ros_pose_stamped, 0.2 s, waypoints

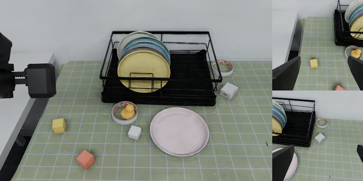R 358 -299 351, 79 0 -62, 1 -100 1, 86. L 368 274 307, 76 -4 -65, -5 -100 0, 65. Camera 1 33 630, 70 1 -71, -4 -100 -4
right_pose: {position: {x: 0.3584, y: -0.2991, z: 0.3515}, orientation: {x: 0.899, y: 0.006, z: 0.438, w: 0.005}}
right_gripper: {position: 0.0860}
left_pose: {position: {x: 0.3678, y: 0.2740, z: 0.3073}, orientation: {x: 0.907, y: -0.022, z: 0.420, w: 0.009}}
left_gripper: {position: 0.0647}

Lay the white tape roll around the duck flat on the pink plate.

left_pose: {position: {x: 0.3957, y: 0.2429, z: 0.2583}, orientation: {x: 0.918, y: -0.036, z: 0.395, w: 0.014}}
left_gripper: {position: 0.0459}
